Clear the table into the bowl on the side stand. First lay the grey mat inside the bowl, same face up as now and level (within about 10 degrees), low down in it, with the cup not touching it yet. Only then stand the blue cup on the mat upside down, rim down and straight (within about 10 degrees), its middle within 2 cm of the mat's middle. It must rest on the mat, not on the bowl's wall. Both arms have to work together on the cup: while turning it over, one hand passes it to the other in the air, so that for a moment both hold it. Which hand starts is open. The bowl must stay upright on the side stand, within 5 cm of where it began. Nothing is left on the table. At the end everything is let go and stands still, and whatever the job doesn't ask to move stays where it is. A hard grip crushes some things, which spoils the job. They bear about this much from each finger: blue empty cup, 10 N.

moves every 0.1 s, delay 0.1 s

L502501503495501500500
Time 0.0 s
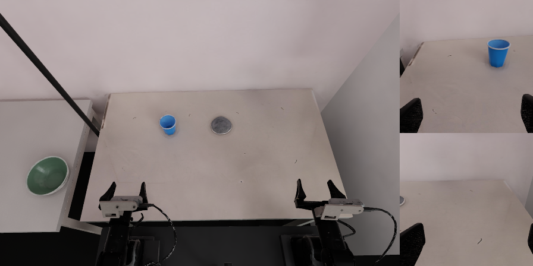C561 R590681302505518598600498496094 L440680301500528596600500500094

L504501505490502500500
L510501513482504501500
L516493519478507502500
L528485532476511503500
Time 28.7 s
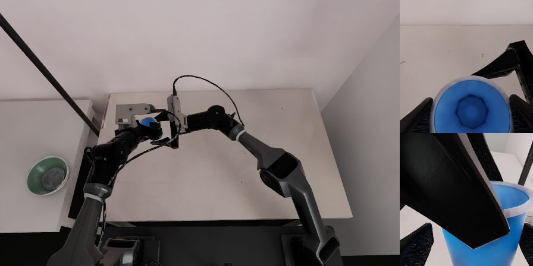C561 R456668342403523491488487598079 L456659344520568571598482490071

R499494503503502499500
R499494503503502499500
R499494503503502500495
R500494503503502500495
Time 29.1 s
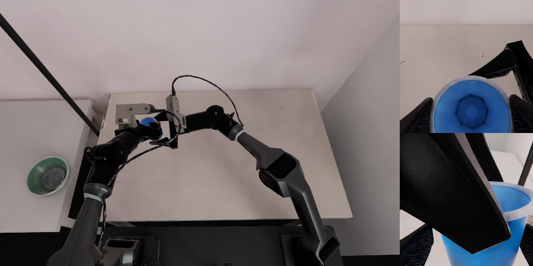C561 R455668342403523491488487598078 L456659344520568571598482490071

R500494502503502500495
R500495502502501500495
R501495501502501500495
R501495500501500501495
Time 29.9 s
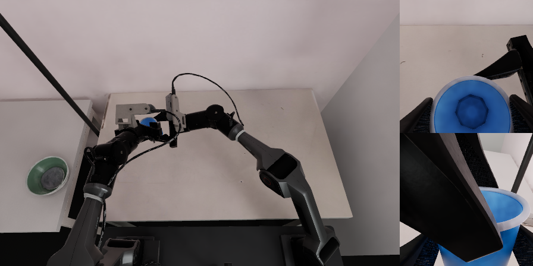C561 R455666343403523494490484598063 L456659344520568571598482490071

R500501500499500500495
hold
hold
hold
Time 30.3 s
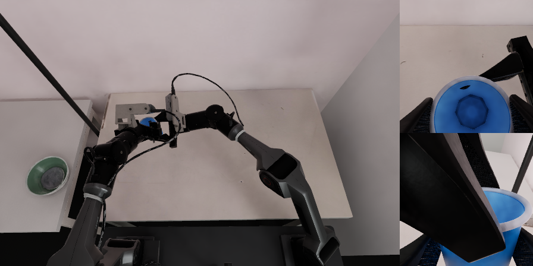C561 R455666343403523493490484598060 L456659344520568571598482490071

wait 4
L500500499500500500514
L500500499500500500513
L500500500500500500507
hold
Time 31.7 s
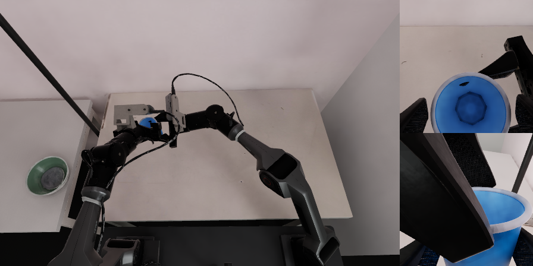C561 R455666343403523493490485598060 L456656341520566572598482490084

R501492501472507499500 L493470465532498502500
R501486502462510499500 L493473472539496503500
R501481502453512499500 L495479480540495504495
R501477503448513500500 L497483485538495504495
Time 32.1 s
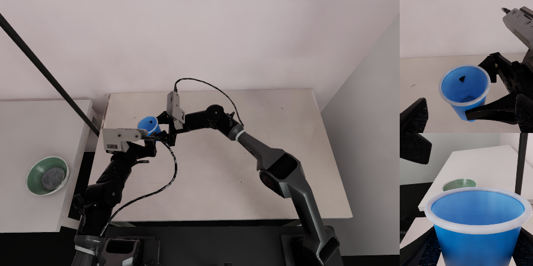C561 R455665343403523494498517599060 L454648329519539590598487485083

R501474503445514501500 L498486490532495505495
R501473504445514501500 L498488492527494505495
R501472504445513502500 L497490495520493506495
R500472503445512502500 L496493496515493506495
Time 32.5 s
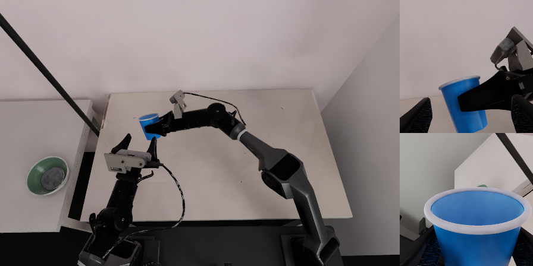C561 R455660343402520496512571569060 L456644325516507598599495484075

R500471502445512503500 L497495498511494507500
R500471502445511503500 L500498499508496507500
R500471502447510503500 L502500501504498507500
R499473501450509503500 L504502502502500507500
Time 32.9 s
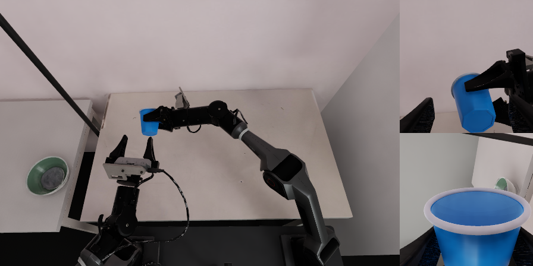C561 R456655344401517498517598509060 L454641324509494599599497490071

R500475501457508503500 L506504503501501507500
R500477500464507503500 L507504503500501507500
R499479500473505503500 L507503503501501506500
R498481500479505503500 L506502502501502506500
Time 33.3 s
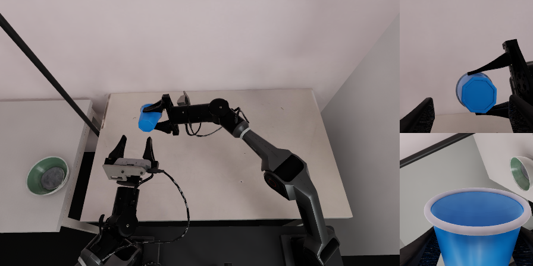C561 R456650344401514499513590458060 L454641324509494599600498491071

R498485499489503502500 L504501501501501504500
R498488499497502502500 L503501501
R499489499
R499489499504501501500
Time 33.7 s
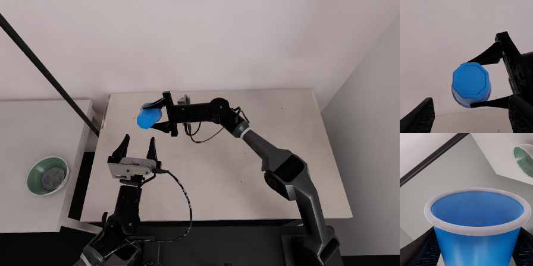C561 R456648344401513500511582443060 L456643324510494599599504490071

R499490499504501501500
R499490499504501501500
R499492499504501500500
R499495499503501500500
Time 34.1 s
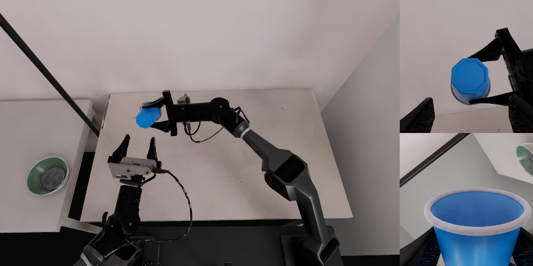C561 R456647344401512500510582444060 L456643324510495599599504490071

R500498500
hold
R500502501
R500502501
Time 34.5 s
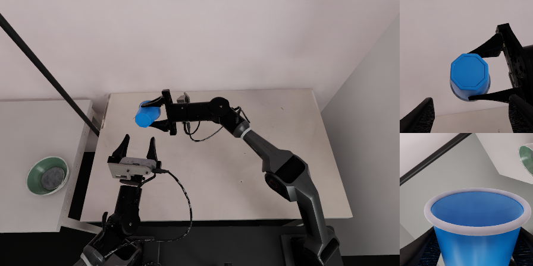C561 R455645344401512501509584446060 L456643324510494599599503490071

R500502501
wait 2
L500496506
L501493513
L504489525500502499500
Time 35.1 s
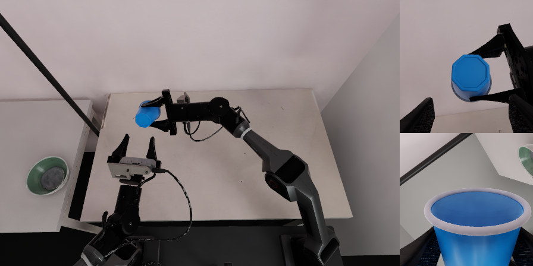C561 R455645344401512501509584446060 L455642325509494599600503491071

L507486534501503499500
L507488535501503499500
L506488531
L503489522
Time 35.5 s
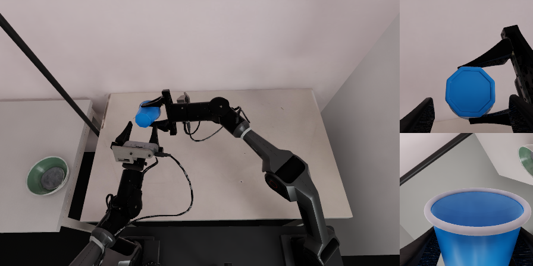C561 R455645344401512501509584446060 L457642336512496599599504489071

L501488516502500497500
L498488508503499497500
L496487503503499497500
L496487500504498497500
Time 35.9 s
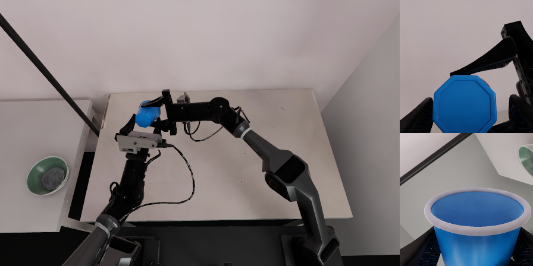C561 R455645344401512501509584446060 L458642341513498599599505487071

L496486499504498496500
L496487499504498496495
L495486499504498496495
L496487499504498497495
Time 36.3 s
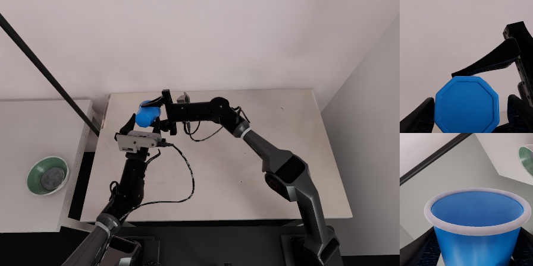C561 R455645344401512501509584446060 L458642342513497599599504488068

L497491498503499498495
L498494498502499499495
L500496498501500500495
L500498499500500500495
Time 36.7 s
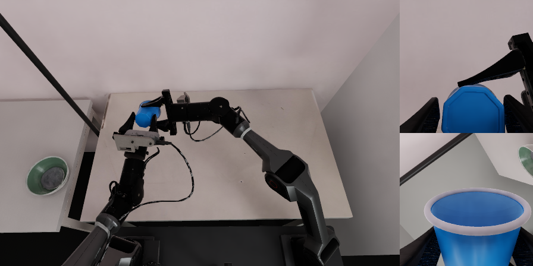C561 R455645344401512501509584446060 L457639342511495599599502489061

L501499499500501500495
L501500500500501500495
hold
hold
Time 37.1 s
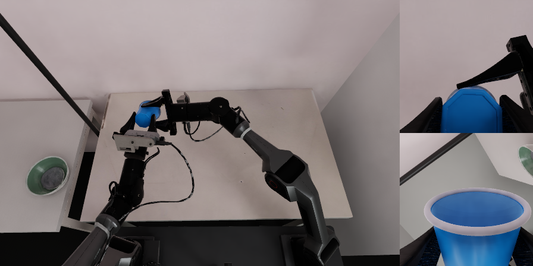C561 R455645344401512501509584446060 L457639341511494599599502489054

hold
hold
hold
hold
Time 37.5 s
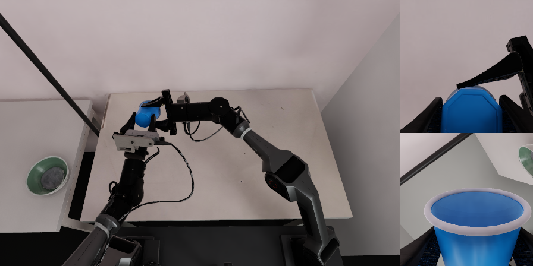C561 R455645344401512501509584446060 L457639341511494599599502489054

hold
hold
R500500500500500500514
R500500500500500500514
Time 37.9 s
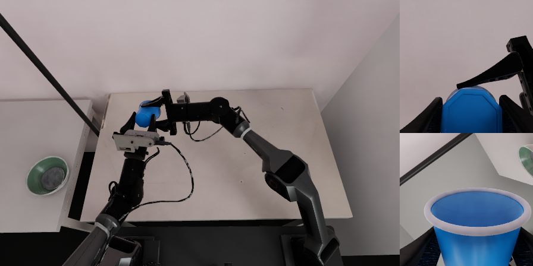C561 R455645344401512501509584446063 L457639341512494599599502488054

R500500500500500500508
hold
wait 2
R508499500 L494502500500499500495
R517499499500499499500 L488503499500499500495
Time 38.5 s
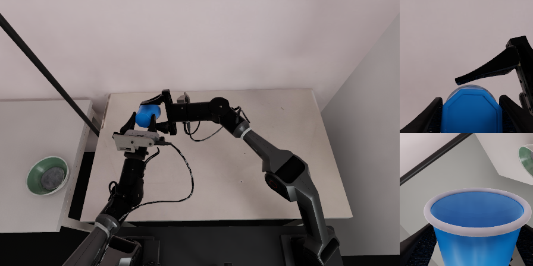C561 R455646344401512501510584446073 L457639341512494599599502489054

R531496498 L471509497498496500495
R543490499 L456515494496493501509
R542488497 L440525489490487500500
R538488495 L431532485484482499500
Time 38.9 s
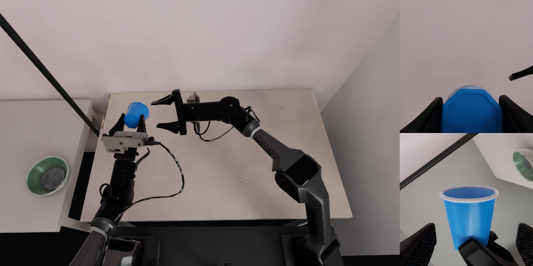C561 R465646345401514503511583446073 L446640340505495600600503495054

R527491494500498502500 L425537483480477497500
R519494492500497502500 L423540481478473495500
R510497493499497502500 L422542480476471493500
R504498493499497502500 L423540479476470491500
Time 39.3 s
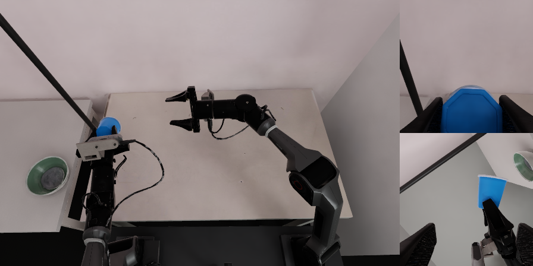C561 R474643346401513504509584447073 L422651335479516597598503520054

R501499494499497501500 L423538478476471488500
R500499494499497501500 L425540478475471485500
R500498494499497501500 L426542477475472483500
R500498494498497501500 L427543477475473481500
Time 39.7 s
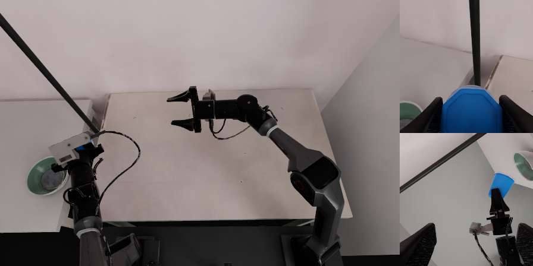C561 R475643345401513504509584447073 L397661327453543577586503550054

R500499495 L427545476477475479500
R500499497 L428545476478477478500
L437543478483481480500
L445539481486485482500
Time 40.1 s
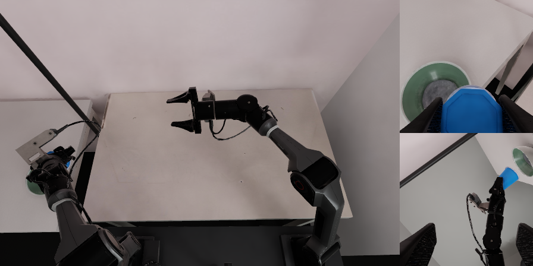C561 R475643344401512501510584447073 L371673320446569549569503572054

L457534485491490486500
L465529488494493489500
L478522492496496492500
L486516494498498494500
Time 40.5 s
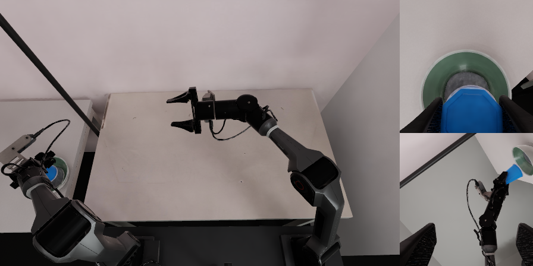C561 R475643344401512501510584446073 L355684316451580535560502580054

L496509496499499496500
L502504497500500497500
L505501498
L505499498
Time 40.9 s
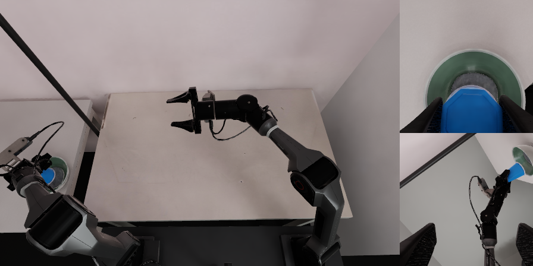C561 R475643344401512501510584446073 L352687315452581533560502580054

L505499498
L505499498
L505499498
L504499498
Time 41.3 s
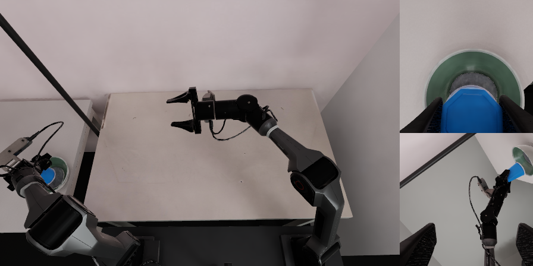C561 R475643344401512501510584446073 L352687315453582534560501580054

L503499498
L502499499
hold
hold
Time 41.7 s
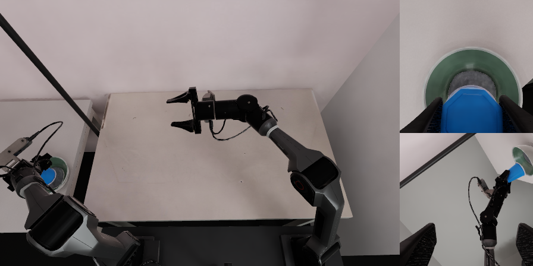C561 R475643344401512501510584446073 L353687315454582534559501580054

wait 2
L496504503
L492507507499499499500
L486516512
L481523516
L485529513
